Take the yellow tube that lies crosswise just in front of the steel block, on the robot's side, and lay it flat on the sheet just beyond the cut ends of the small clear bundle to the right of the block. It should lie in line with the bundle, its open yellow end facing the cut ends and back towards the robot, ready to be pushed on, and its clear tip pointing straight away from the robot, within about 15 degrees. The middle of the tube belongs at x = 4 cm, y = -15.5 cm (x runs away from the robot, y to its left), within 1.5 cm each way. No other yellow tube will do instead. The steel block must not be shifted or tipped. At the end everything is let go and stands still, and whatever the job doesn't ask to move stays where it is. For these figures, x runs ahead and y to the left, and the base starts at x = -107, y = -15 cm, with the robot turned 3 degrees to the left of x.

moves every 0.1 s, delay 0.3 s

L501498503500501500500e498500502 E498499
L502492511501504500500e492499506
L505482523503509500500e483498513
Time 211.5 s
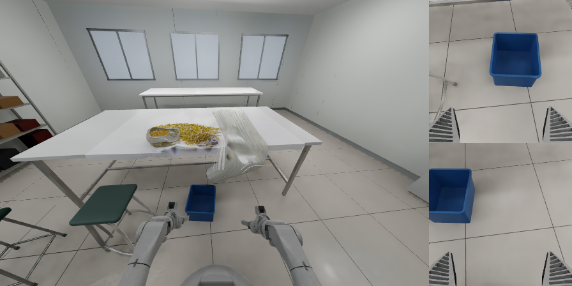C533 R559716349495586550600506499119e552611229 L442715353496584554600503502119e438611230 E500533

L506473532504514501500e474495519
L506466536504517502500e466492526
L503461536504520503500e460487531
L501458532502522504500e456481534
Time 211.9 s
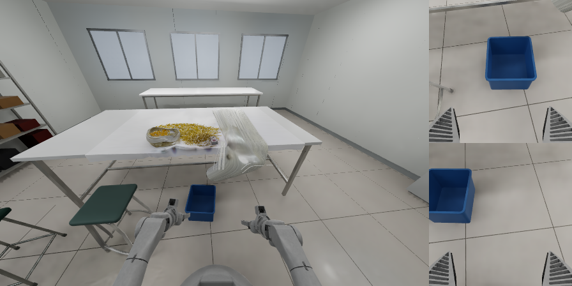C533 R559716349495586550600506499119e552611229 L445710361503583556600503490119e432610235 E500533

L495458525500523506500e453474537
L486457518498523507500e451466538
L476459508496521509500e452459536
L466460498493519511500e454452533
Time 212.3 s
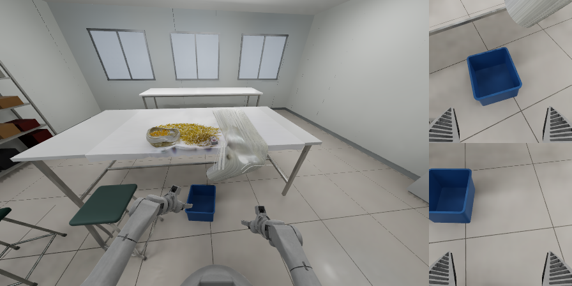C533 R559716349495586550600506499119e552611229 L449695372518582554592506460119e416602247 E500533

L458462488491517511500e457446529
L446461482489513512500e460441524
L440461474487510512500e466439518
L436458471487506512500e471439512
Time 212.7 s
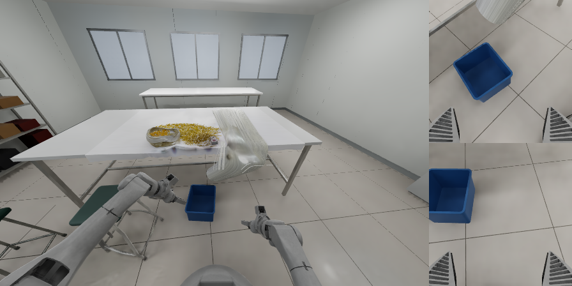C533 R559716349495586550600506499119e552611229 L440681370522589539575510435119e398585259 E500533

L434457469488502512500e476440505
L437457468489499510500e481443500
L445459467490497508500e486449496
L454463468490496507500e490456495
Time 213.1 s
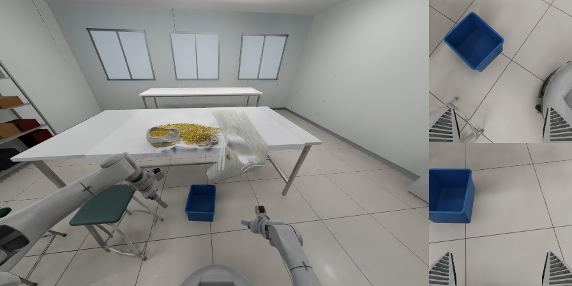C533 R559716349495586550600506499119e552611229 L418667355512598517566505425119e386563265 E500533

L464469472492496505500e494464495
L472473484496496504500e496473494
L484484489497498502500e498484496
L494494496e499494499
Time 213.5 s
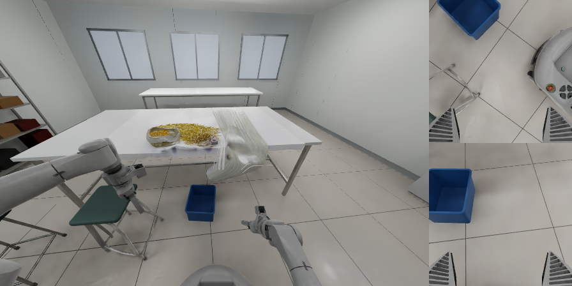C533 R559716349495586550600506499119e552611229 L401655341503600504569501427119e382547264 E500533

L499497500
hold
hold
hold
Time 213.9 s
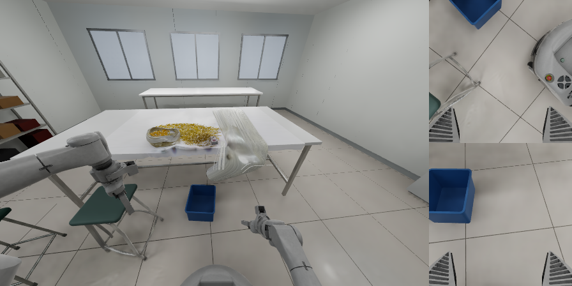C533 R559716349495586550600506499119e552611229 L395650337500600501570500429119e381541263 E500533

hold
B505500497
B510500493
B515500490
B519500489
B521500488
B522500488
B522500487
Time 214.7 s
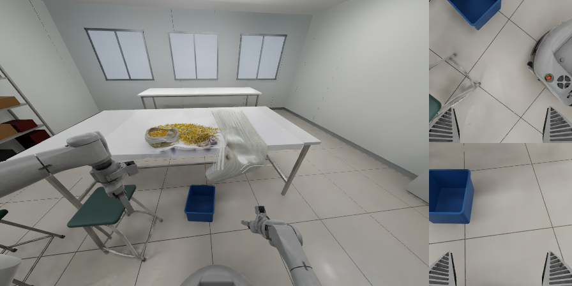C533 R559716349495586550600506499119e552611229 L396650337500600501570500429119e381540263 E500533

B522500487
B522500487
B522500487
B522500488
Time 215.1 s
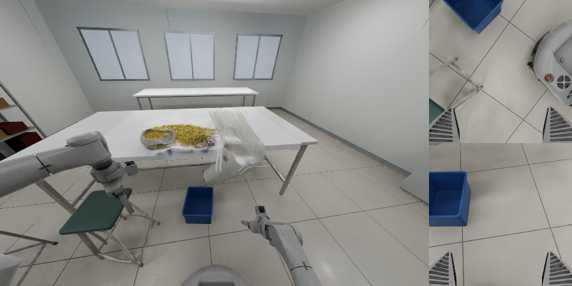C533 R559716349495586550600506499119e552611229 L396650337501600501570500429119e381540263 E500533

B522500488
B522499488
B521499487
B521499487
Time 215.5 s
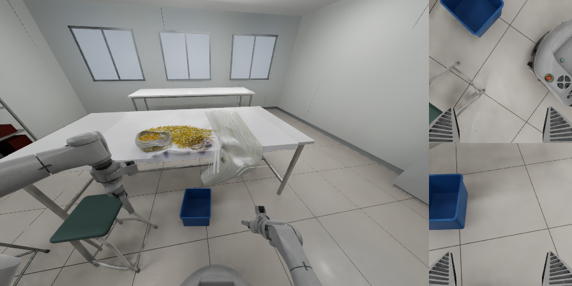C533 R559716349495586550600506499119e552611229 L396650337501600501570500429119e381540263 E500533

B521499487
B522499488
B522499488
B522499488
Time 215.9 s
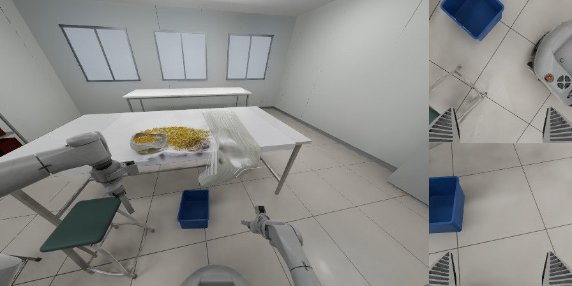C533 R559716349495586550600506499119e552611229 L396650337501600501570500429119e381540263 E500533

B522499487
B522499487
B522499487
B522499487
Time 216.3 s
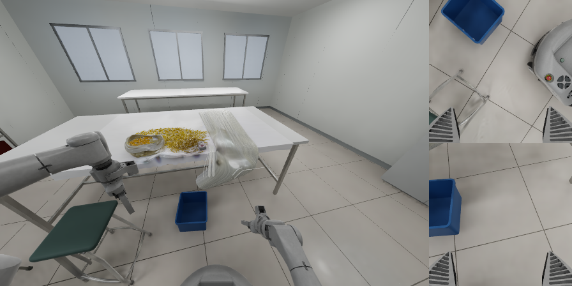C533 R559716349495586550600506499119e552611229 L396650337501600501570500429119e381540263 E500533

B522499487
B522499487
B522499488
B522499488
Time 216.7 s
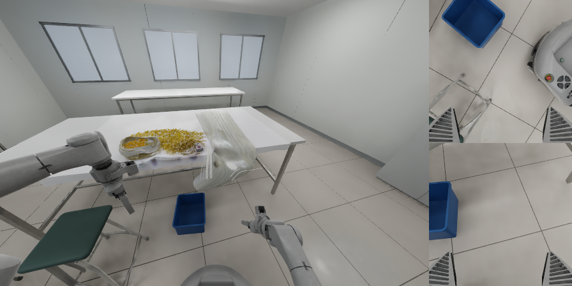C533 R559716349495586550600506499119e552611229 L396650337501600501570500429119e381540262 E500533

B522499488
B522500487
B522500487
B522500487
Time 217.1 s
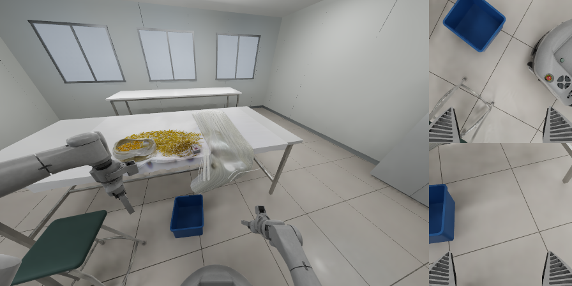C533 R559716349495586550600506499119e552611229 L396650337501600501570500429119e381540263 E500533

B522499488
B522499488
B522499488
B522499487
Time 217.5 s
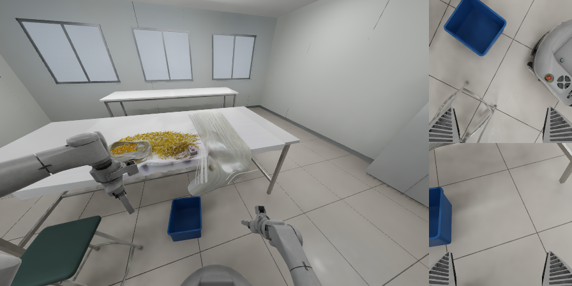C533 R559716349495586550600506499119e552611229 L396650337501600501570500429119e381540263 E500533

B522499487
B522499487
B522499487
B522499487
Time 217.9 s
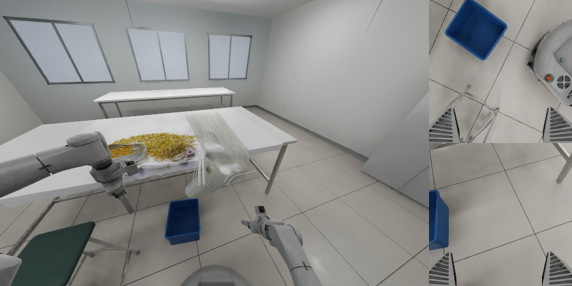C533 R559716349495586550600506499119e552611229 L396650337501600501570500429119e381540263 E500533

B522499487
B522499488
B522500488
B522500488
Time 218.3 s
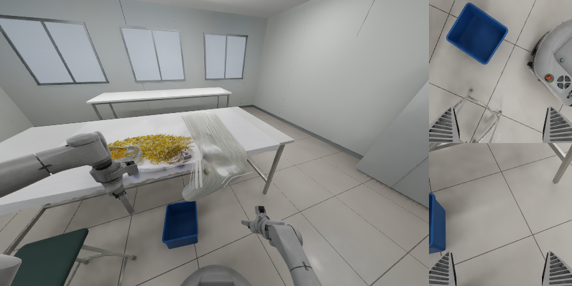C533 R559716349495586550600506499119e552611229 L396650337501600501570500429119e381540262 E500533

B522500487
B522499487
B522499487
B522499488
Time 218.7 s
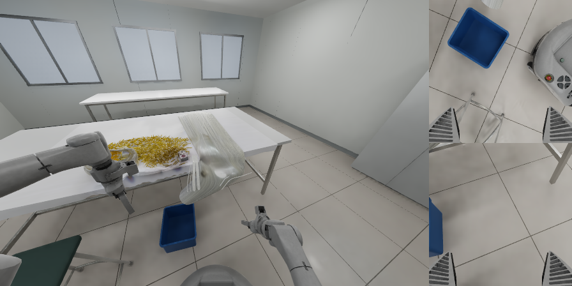C533 R559716349495586550600506499119e552611229 L396650337501600501570500429119e381540263 E500533

B522499488
B522500488
B522500487
B522500487
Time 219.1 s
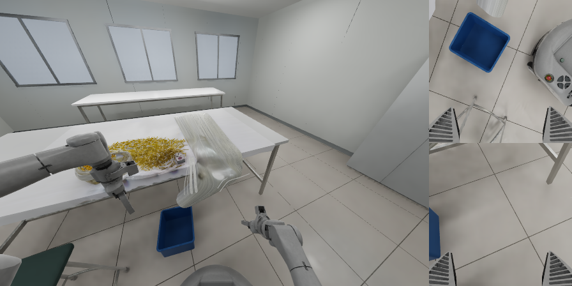C533 R559716349495586550600506499119e552611229 L396650337501600501570500429119e381540263 E500533

B522499487
B522499487
B522499487
B522499487
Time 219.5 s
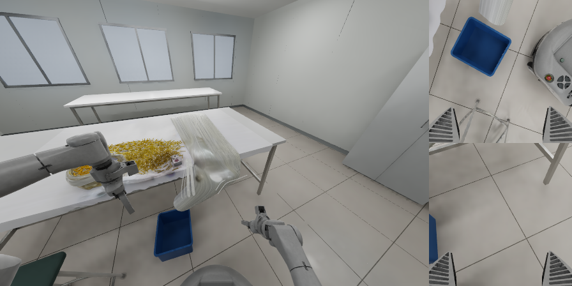C533 R559716349495586550600506499119e552611229 L396650337501600501570500429119e381540263 E500533

B522500488
B522500488
B522500488
B522499487
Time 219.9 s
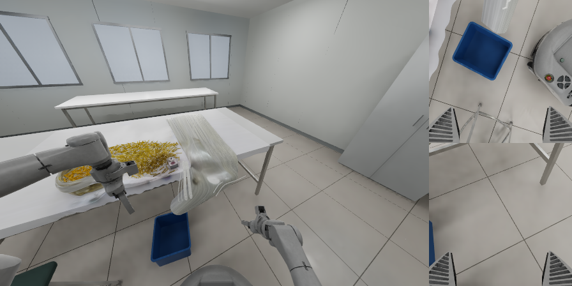C533 R559716349495586550600506499119e552611229 L396650337501600501570500429119e381540263 E500533

B522499487
B522499487
B522499488
B522500487
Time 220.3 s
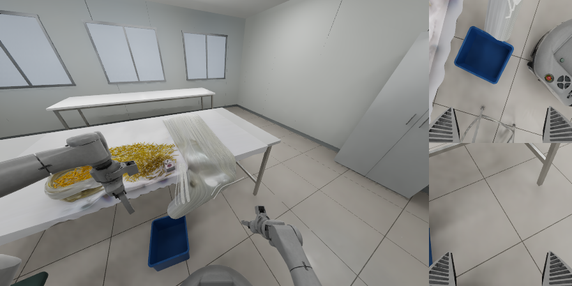C533 R559716349495586550600506499119e552611229 L396650337501600501570500429119e381540263 E500533

B522500487
B523500487
B523500487
B523500487
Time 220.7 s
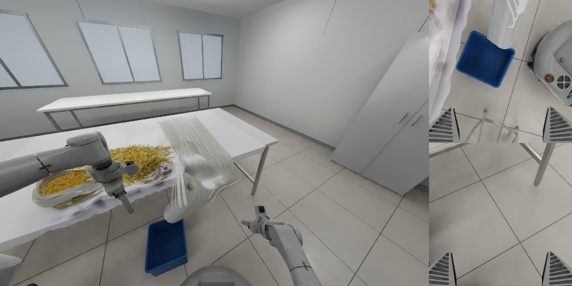C533 R559716349495586550600506499119e552611229 L396650337501600501570500429119e381540263 E500533

B522499488
B522499488
B522499488
B522500487
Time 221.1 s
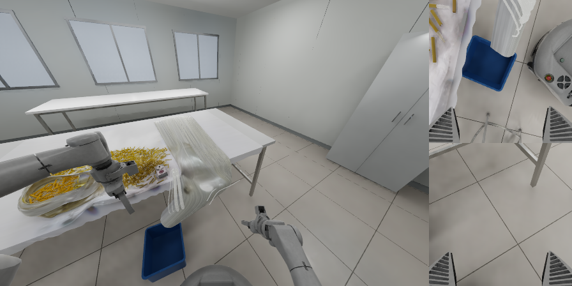C533 R559716349495586550600506499119e552611229 L396650337501600501570500429119e381540262 E500533

B522500487
B522500487
B522500487
B522500487
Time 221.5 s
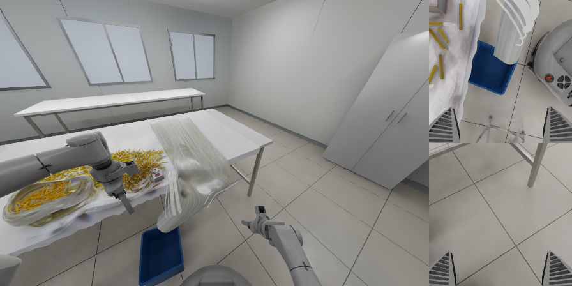C533 R559716349495586550600506499119e552611229 L396650337501600501570500429119e381540263 E500533

B522500488
B522500488
B522499488
B522499487
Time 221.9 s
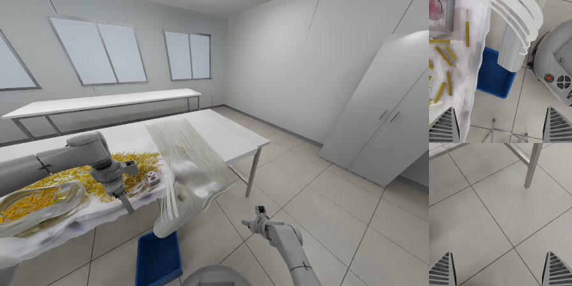C533 R559716349495586550600506499119e552611229 L396650337501600501570500429119e381540263 E500533

B523499487
B523500487
B523500487
B522500487
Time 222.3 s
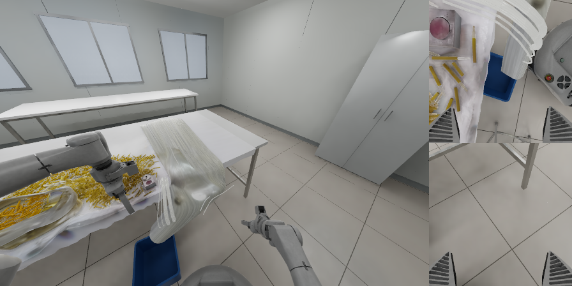C533 R559716349495586550600506499119e552611229 L396650337501600501570500429119e381540263 E500533

B522500488
B522500488
B522500488
B522500487
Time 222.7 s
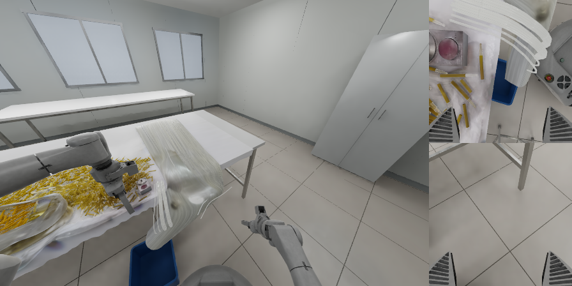C533 R559716349495586550600506499119e552611229 L396650337501600501570500429119e381540263 E500533

B522500487
B522500487
B517500491
B512500495
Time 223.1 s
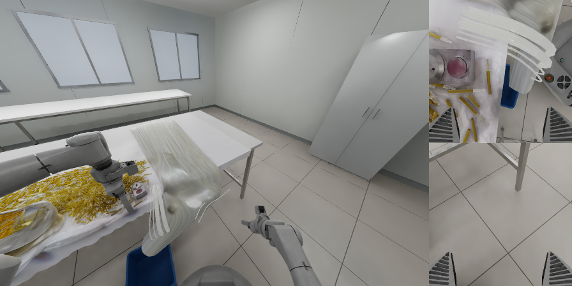C533 R559716349495586550600506499119e552611229 L396650337501600501570500429119e381540262 E500533

B508500498
hold
hold
hold
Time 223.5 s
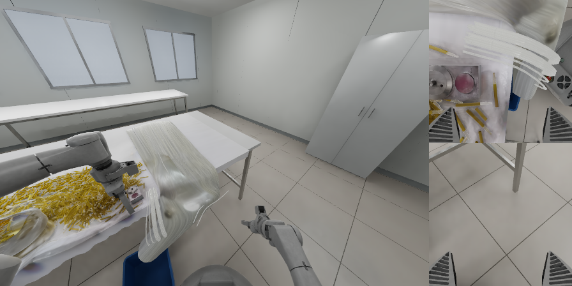C533 R559716349495586550600506499119e552611229 L396650337501600501570500429119e381540262 E500533

hold
L500502501500499500460
L500503501500498500460
L500504502500497500460
L499505503500496501460
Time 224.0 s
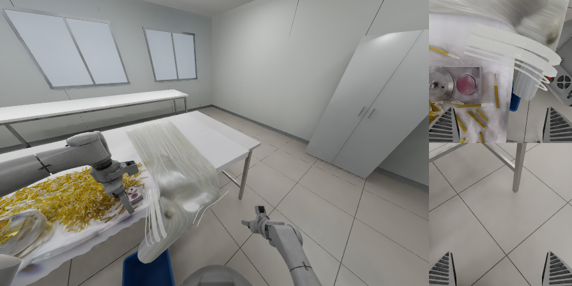C533 R559716349495586550600506499119e552611229 L396650337501600501570500429099e381541263 E500533

L499506504500496501460e501496507
L500505505501496500477e501494507
L498499509502496500492
L499504504500496501500
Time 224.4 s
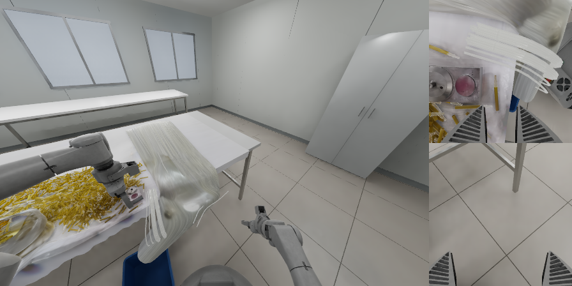C533 R559716349495586550600506499119e552611229 L397653337501600499573499432026e381542264 E500533

L501507502
L500504505501497501500
L498503505
L496503504
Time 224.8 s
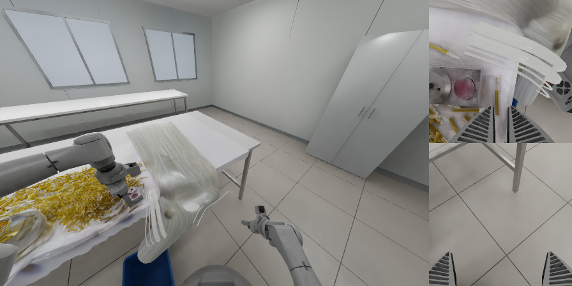C533 R559716349495586550600506499119e552611229 L397654338501600500575499434017e381540266 E500533

L498504503
L499506500
L500507498
L500507497
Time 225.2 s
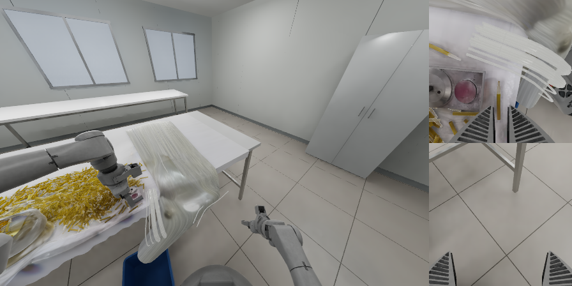C533 R559716349495586550600506499119e552611229 L396656340500600502577501436017e382538268 E500533

L501507498
L501506499
L501506499
L500506499
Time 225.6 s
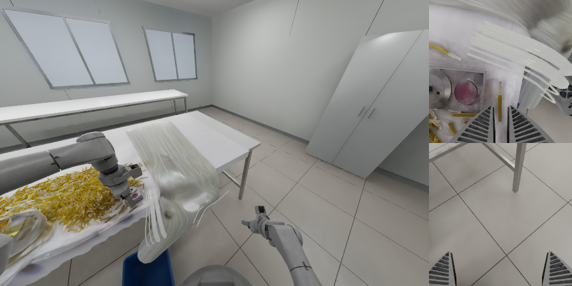C533 R559716349495586550600506499119e552611229 L396658340500600501577501436017e382539268 E500533

L500505498
L501505498
L501505499
L501505499
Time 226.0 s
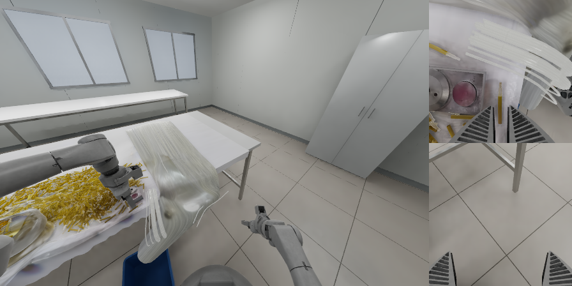C533 R559716349495586550600506499119e552611229 L396660340500600501577501436017e382540269 E500533

L500505499
L500505498
L500504498
L500504499
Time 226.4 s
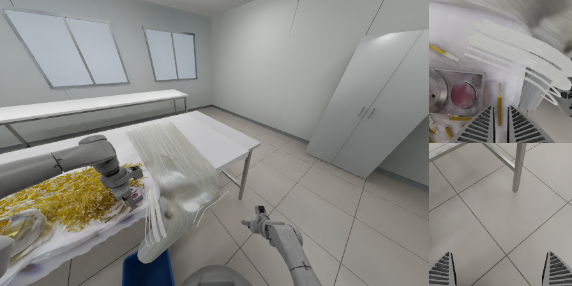C533 R559716349495586550600506499119e552611229 L396661340500600501577501436017e382541269 E500533

L500505499
L501505499
L501505498
L500503499
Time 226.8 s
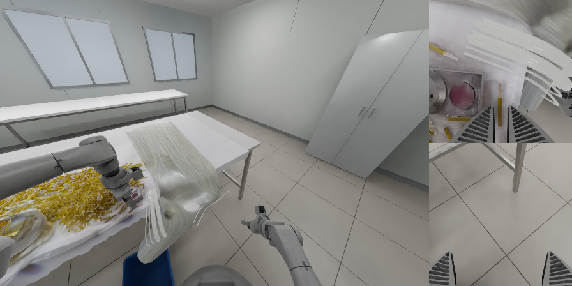C533 R559716349495586550600506499119e552611229 L396662340500600501577501436017e382541269 E500533

L500503498
L501502499
L501502499
hold
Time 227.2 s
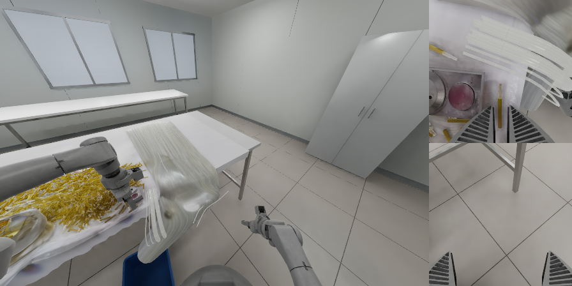C533 R559716349495586550600506499119e552611229 L396663340500600501577501436017e382542269 E500533

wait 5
L500501498
L500502498499501500500
L500502499
L499500503
L499501504
